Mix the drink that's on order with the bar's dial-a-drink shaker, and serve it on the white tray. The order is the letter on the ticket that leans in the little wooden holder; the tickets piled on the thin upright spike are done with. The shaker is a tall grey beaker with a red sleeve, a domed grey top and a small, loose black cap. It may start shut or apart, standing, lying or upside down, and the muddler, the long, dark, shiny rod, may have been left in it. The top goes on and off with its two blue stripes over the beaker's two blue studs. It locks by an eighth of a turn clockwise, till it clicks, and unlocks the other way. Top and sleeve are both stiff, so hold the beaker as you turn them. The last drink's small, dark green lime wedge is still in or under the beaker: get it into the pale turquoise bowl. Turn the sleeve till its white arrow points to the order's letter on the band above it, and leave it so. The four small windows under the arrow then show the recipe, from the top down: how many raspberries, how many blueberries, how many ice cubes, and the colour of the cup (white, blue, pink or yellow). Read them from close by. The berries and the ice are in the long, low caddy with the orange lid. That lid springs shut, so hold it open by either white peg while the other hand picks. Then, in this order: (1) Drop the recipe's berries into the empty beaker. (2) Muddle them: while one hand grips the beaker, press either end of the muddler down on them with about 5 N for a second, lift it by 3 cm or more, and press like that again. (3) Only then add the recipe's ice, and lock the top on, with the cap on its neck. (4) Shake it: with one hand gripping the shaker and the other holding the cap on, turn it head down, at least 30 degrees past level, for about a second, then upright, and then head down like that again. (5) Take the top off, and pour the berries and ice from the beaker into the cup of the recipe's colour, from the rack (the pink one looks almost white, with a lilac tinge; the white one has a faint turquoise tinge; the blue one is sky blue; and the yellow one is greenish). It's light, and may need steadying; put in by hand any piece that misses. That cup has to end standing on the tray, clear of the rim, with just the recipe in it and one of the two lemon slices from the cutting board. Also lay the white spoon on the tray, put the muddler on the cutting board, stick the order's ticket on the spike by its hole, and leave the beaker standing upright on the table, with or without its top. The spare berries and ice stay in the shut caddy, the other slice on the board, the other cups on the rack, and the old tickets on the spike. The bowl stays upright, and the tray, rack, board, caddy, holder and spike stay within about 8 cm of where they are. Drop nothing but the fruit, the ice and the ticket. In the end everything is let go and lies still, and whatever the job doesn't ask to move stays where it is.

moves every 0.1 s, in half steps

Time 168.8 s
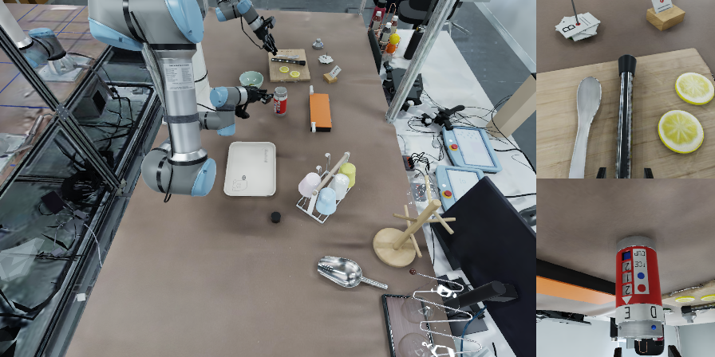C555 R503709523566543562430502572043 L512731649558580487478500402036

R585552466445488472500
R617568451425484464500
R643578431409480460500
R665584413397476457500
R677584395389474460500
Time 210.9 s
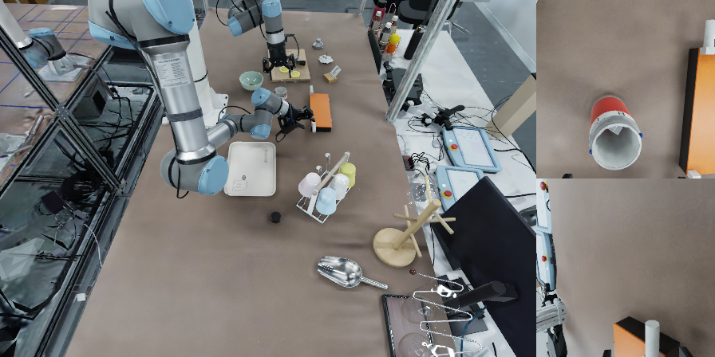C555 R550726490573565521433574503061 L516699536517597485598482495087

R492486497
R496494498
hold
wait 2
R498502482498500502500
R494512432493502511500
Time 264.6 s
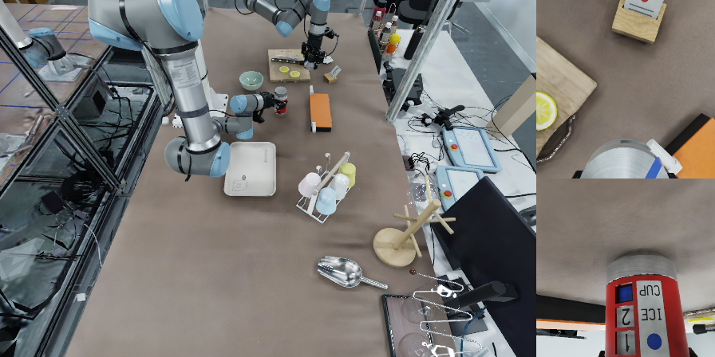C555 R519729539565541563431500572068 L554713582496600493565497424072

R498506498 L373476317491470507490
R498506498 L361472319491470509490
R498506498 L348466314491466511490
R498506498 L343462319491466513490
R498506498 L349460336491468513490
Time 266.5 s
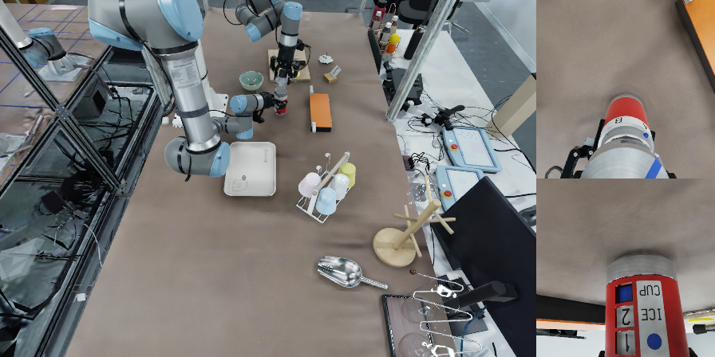C555 R519729539565541563431500572068 L517704537490598482584499445072

R498506498 L502548498500500502490
R498506498 L502546500
R498506498 L500534500
R498506498 L500520502
R498506498 L500512502
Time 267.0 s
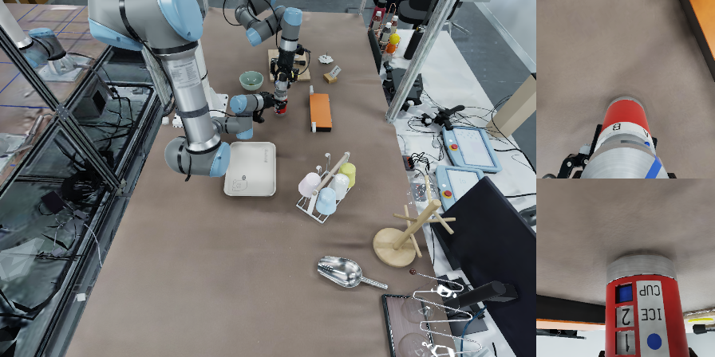C555 R519729539565541563431500572068 L517709537489598482584499445072

R498506498 L500506502
R498506498 L500504502
R498506498 L500504502
R498506498 L500504502
R498506498 L500504502
R498506498
R498506498
R498506498
R498506498
R498506498
R498506498
R498506498
R498506498
R498506498 L500500500
R498506498 L500502500
R498506498 L500504500
R498506498 L500506500500502500490
R498506498 L500508500
R498506498 L500508500
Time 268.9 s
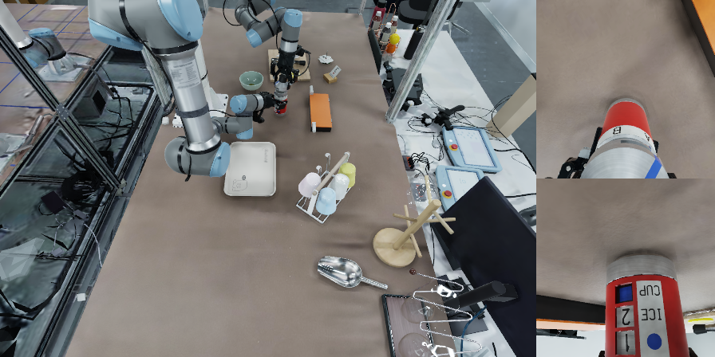C555 R519729539565541563431500572068 L517711537489598482584500445072

R498506498 L500510500498504500490
R498506498 L500508500
R498506498 L500508498
R498506498 L500508498
R498506498 L498508498
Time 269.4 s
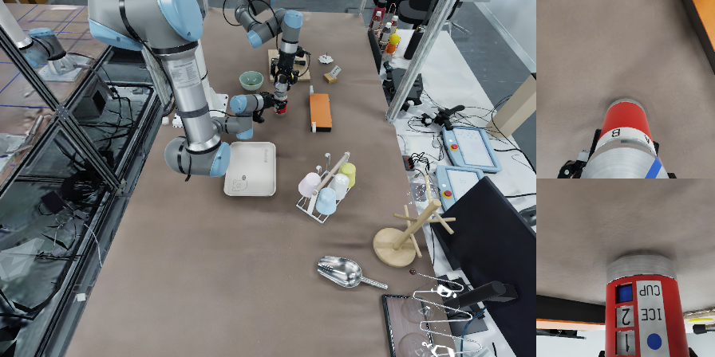C555 R519729539565541563431500572068 L517712537488598482583499444072

R498506498 L498508498
R498506500 L498508498
R498506498 L500508498
R498506498 L500506498
R498506498 L500506498
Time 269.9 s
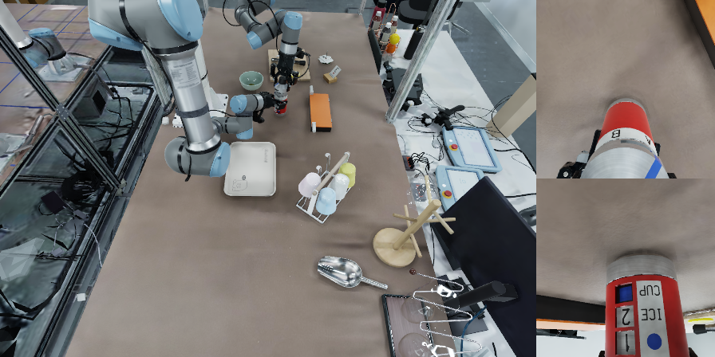C555 R519729539565541563431500572068 L516713537488598482583499444072

R498506498 L498504496
R498506498 L497502494
R498506498 L495500494
R498506498 L495500493
R498506498 L497498492
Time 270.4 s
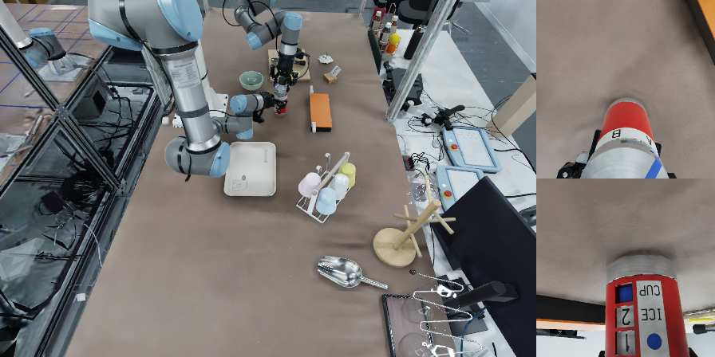C555 R519729539565541563431500572068 L516714536488598482583500444072

R498506498 L497500492507500495490
R498506498 L499502494513500490490
R498506498 L500504496517500488490
R498506498 L500504498521500488490
R498506498 L500504498521500486490
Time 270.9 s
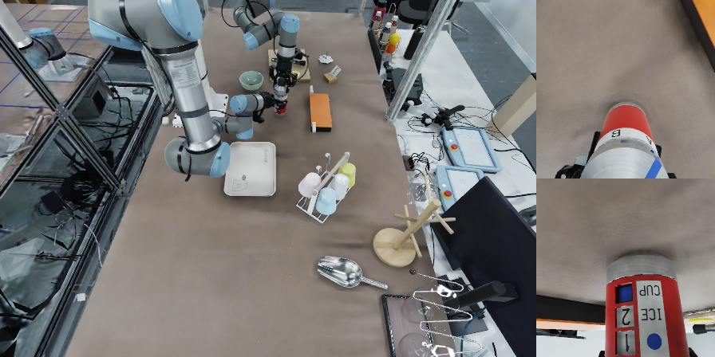C555 R519729539565541563431500572068 L516715536492599488583500444072

R498506498 L500502498522500485490
R498506498 L500504498517500488490
R498506498 L500504498511500493490
R498506498 L500504498506500495490
R498506498 L500506498
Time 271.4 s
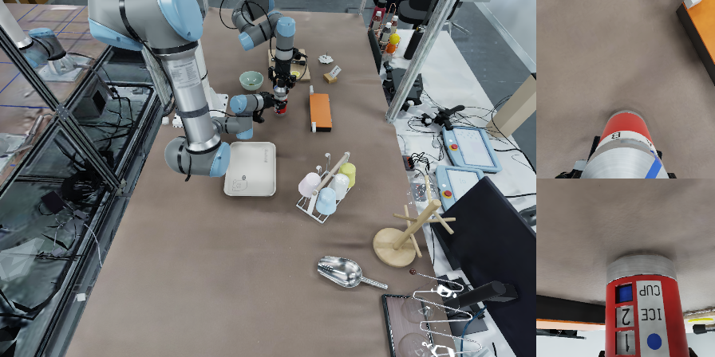C555 R519729539565541563431500572068 L516716536497600496583500444072

R498506498 L500506498
R498506498 L500506498
R498506498 L500506498
R498506498 L500506498
R498506498 L500506500
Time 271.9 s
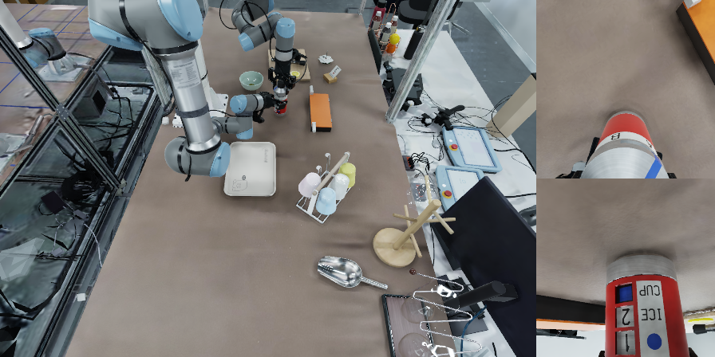C555 R519729539565541563431500572068 L516716536498600496583500444072

R498506498 L500508500
R500506498 L500508500
R500506498 L500508500
R498506498 L500508500
R498506498 L500500500
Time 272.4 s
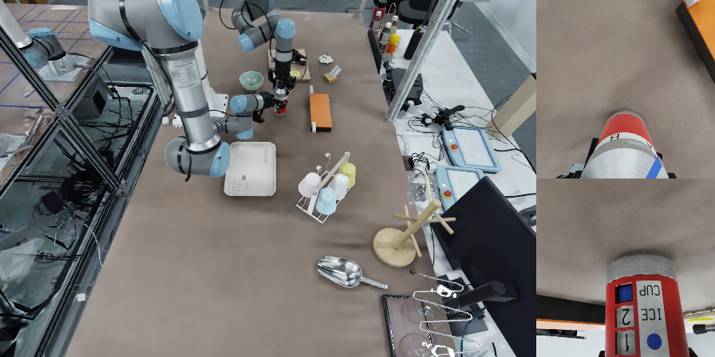C555 R519729539565541563431500572068 L516717536498600496583499444072

R498506498 L500500500
R498506498 L500498502
R498506498 L498496502
R498506498 L498494502
R500506498 L498494502
R498506498 L500494502
R498506498
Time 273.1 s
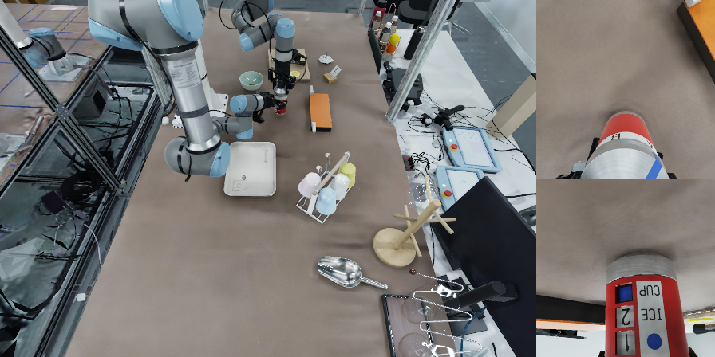C555 R519729539565541563431500572068 L516717536498600496583499444072

R498506498
R500506498
R500506498 L500500500
R500506498 L500502500
R500506498 L500504500
R500506498 L500504500
R500506498 L500504502
R500506498 L500504502
R500506498
R500506498
R500506498
R500506498
R498506498
R500506498
R500506498
R500506498
R500506498 L500502500
R500506498 L500502500
R500506498 L500502500
R498506498 L500502500
R500506498 L500502500
R500506498 L500502500
R500506498 L500502500
R500506498 L500502500
R500506498 L500502500
R500506498 L500502500
R500506498 L500502500
R500506498 L500502500
R500506498 L500500500
R500506498 L500498500
R498506498 L500498500500516500490
R498506498 L500498500500532500490
R500506498 L500500500500548500490
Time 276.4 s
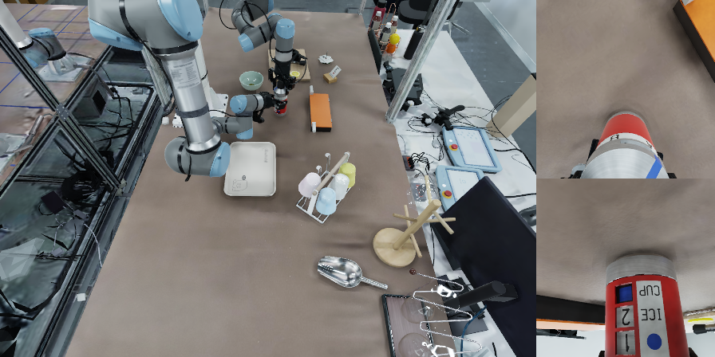C555 R519729539565541563431499572068 L516717536498600496580499440072

R500506498 L500500500500558500490
R500506498 L500500500500562500490
R500506498 L500500500500564500490
R500506498 L500500500500566500490
R500506498 L500500500500566500490
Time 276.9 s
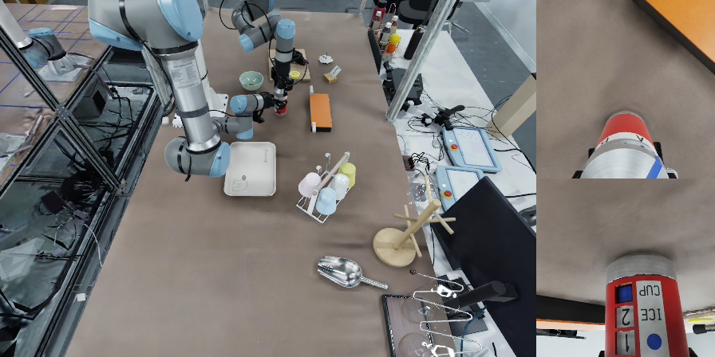C555 R519729539565541563431499572068 L516717536497600497557499418072

R500506498 L500498500500566500490
R500506498 L500498500500566500490
R500506498 L500498500500566502490
R500506498 L500498500500566502490
R500506498 L502498500500550502490
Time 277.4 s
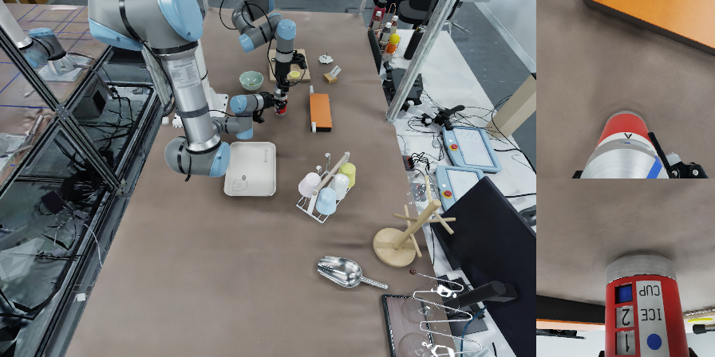C555 R519729539565541563431499572068 L516717536496600498525499403072

R500506498 L502498500500534500490
R500506498 L500498500500520500490
R500506498 L502498500500510500490
R500506498
R500506498
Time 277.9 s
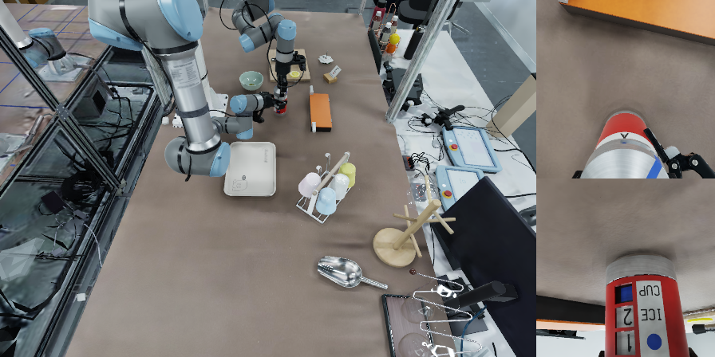C555 R519729539565542563431499572068 L515717536495600499514499401072

R500506498
R500506498
R500506498 L502498500500500500514
R500506498 L502498500500500500510
R500506498 L502498500500500500510
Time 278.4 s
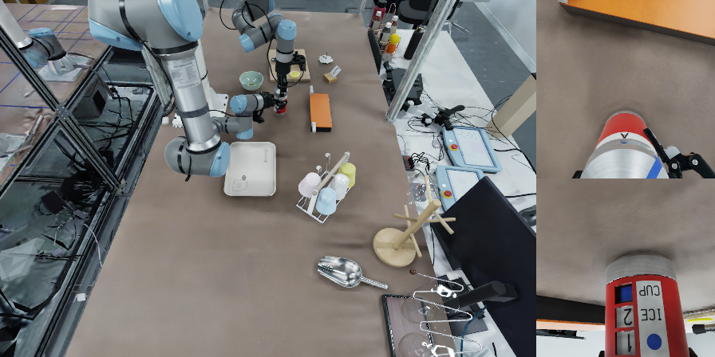C555 R519729539565542563431499572068 L516717536495600499514499401073

R500506498 L502498500500500500510
R500506498 L502498500500500500508
R500506498
R500506498
R500506498
R500506498
R500506498
R500506498
R500506498
R500506498
R500506498 L500482498
R500506498 L500464500
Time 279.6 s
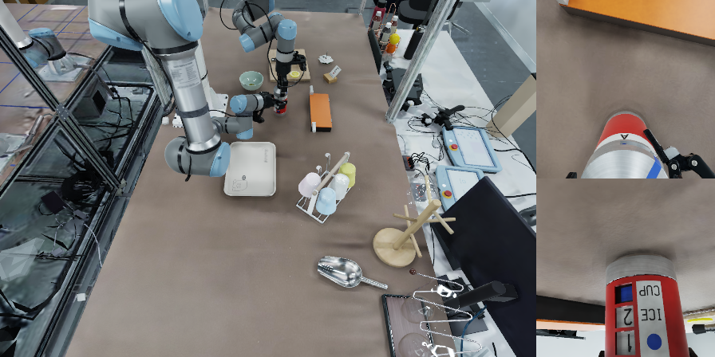C555 R519729539565542563431499572068 L516717536495600499514500401081

R500506498 L500434500
R500506498 L500412500500498500500
R500506498 L500424500500498500460
R500506498 L500444500500498500460
R500506498 L500468500500498500460
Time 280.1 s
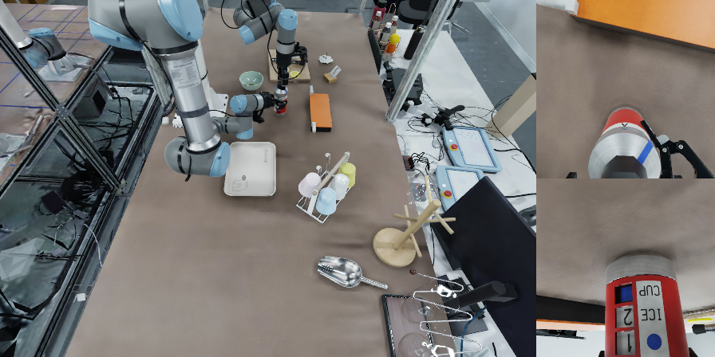C555 R519729539565542563431499572068 L516707536495600499515500401075

R500506498 L500484500
R500506498 L498492500500500500460
R500506498 L498496500500500500460
R500506498 L498498500500500500460
R500506498 L500498500500500500460
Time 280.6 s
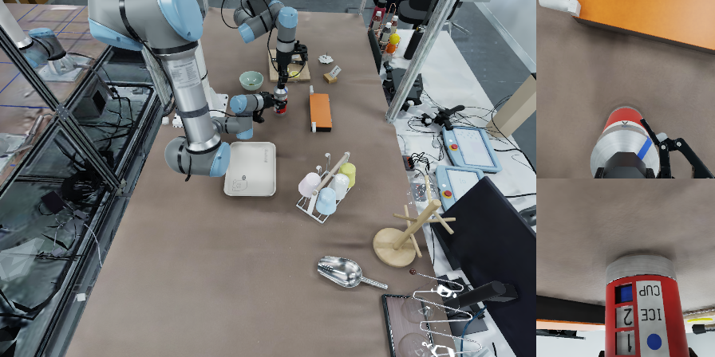C555 R519729539565542563431499572068 L516705536495600499515500401038

R500506498 L500500500500500500461
R500506498 L500500500500500500461
R500506498 L500500500500500500461
R500506498
R500506498
R500506498
R500506498
R500506498
R500506498
R500506498
R500506498
R500506498
R500506498
R500506498
R500506498
R505486493 L506484495
R511468487 L511466491
R524434477 L524434479
